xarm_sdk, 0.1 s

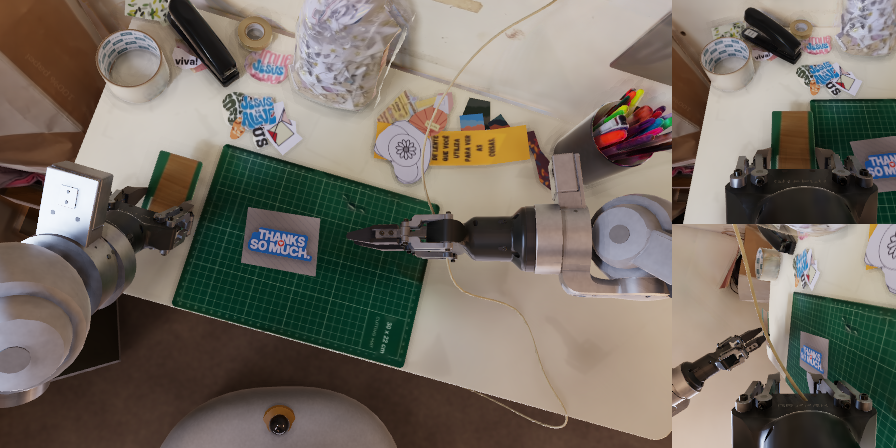R 411 -93 85, 7 93 -37, -3 -37 -93, 33. L 464 133 59, 50 -16 -85, -29 -96 1, 53. Camera 303 2 700, 20 -11 -97, -2 -99 11
right.set_servo_cartesian([411.1, -93.2, 85.0, -111.9, -0.2, -4.5])
right.set_gripper_position(272)
left.set_servo_cartesian([463.9, 133.1, 59.0, 179.3, -31.5, -16.3])
left.set_gripper_position(446)

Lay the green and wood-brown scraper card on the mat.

right.set_servo_cartesian([411.8, -93.1, 85.4, -111.9, -0.3, -4.5])
right.set_gripper_position(266)
left.set_servo_cartesian([458.0, 117.5, 62.0, 179.7, -33.0, -26.0])
left.set_gripper_position(351)
